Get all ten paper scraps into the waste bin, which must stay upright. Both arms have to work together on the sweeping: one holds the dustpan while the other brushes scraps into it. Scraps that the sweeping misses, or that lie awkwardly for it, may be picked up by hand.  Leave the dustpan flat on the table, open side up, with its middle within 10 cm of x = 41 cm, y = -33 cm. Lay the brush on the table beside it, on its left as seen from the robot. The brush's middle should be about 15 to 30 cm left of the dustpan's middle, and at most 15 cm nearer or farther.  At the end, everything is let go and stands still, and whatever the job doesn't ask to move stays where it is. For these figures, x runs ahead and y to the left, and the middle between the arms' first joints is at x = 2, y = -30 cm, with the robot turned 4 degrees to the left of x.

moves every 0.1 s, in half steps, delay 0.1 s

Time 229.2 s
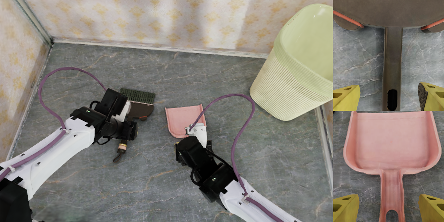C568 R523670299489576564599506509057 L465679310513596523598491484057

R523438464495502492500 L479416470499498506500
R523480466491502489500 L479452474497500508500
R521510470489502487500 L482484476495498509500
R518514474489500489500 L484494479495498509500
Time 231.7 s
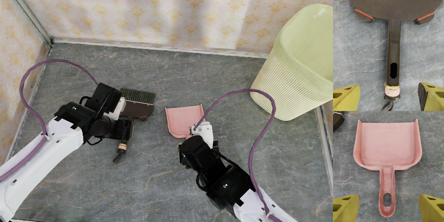C568 R525662295492578562600503509057 L462669307510597522598493484057

L498490502
L500490502
R502504498 L500490502
R502506498 L500490502
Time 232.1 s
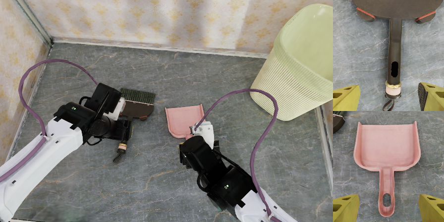C568 R525661295492577563600503509057 L462669306510597522599494484057

R502506498 L500490502
R500504498 L500490502
R500504498 L500490502
R500506498 L500494502
R502506498
R502504498
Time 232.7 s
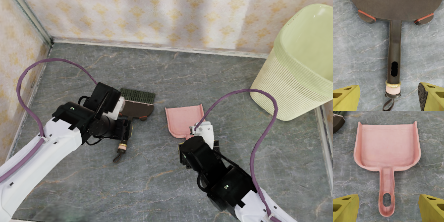C568 R525661295492577563600503509057 L462668307510597523599494484057

R502504498
R502506498
R502506498
R502506498
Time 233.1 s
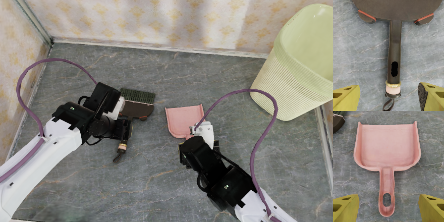C568 R525661295492577563600503509057 L462668307510597523599494484057

done
